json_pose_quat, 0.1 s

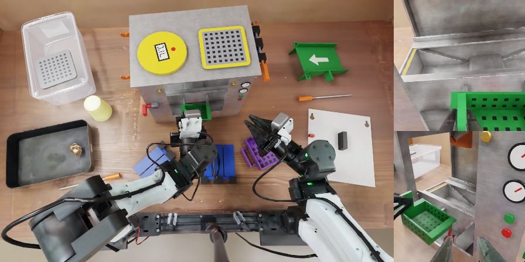R 272 -117 195, 71 70 -7, 70 -71 -1, 16. L 314 65 137, 96 12 -26, 9 -99 -11, 5. Camera 64 30 783, 30 0 -96, -2 -100 -1
{"right": {"position": [0.272, -0.117, 0.195], "rotation": [0.263, -0.679, -0.275, -0.628], "gripper": 0.016}, "left": {"position": [0.314, 0.065, 0.137], "rotation": [0.072, -0.794, -0.002, -0.604], "gripper": 0.005}}

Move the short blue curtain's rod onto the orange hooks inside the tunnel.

{"right": {"position": [0.267, -0.113, 0.201], "rotation": [0.272, -0.667, -0.292, -0.630], "gripper": 0.015}, "left": {"gripper": 0.000}}
